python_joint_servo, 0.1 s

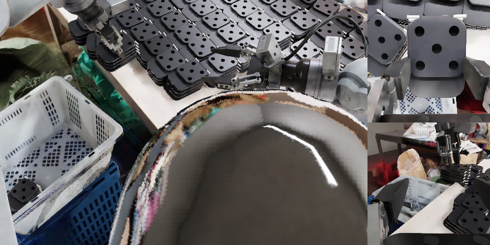R joints -148 -46 89 81 91 25 -41, 571 14 167, 21 97 -11, 98 -21 0, 78. L joints 123 74 -49 -56 -106 29 44, 685 230 83, 21 -22 -95, -72 -69 0, 56. Camera -43 29 827, 58 3 -81, 6 -100 0
right.servo_j([-2.588, -0.797, 1.551, 1.419, 1.594, 0.438, -0.709])
right.gripper.move(0.078)
left.servo_j([2.154, 1.291, -0.847, -0.971, -1.846, 0.512, 0.772])
left.gripper.move(0.056)

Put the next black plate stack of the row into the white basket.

left.servo_j([2.149, 1.287, -0.845, -0.977, -1.848, 0.514, 0.767])
left.gripper.move(0.015)
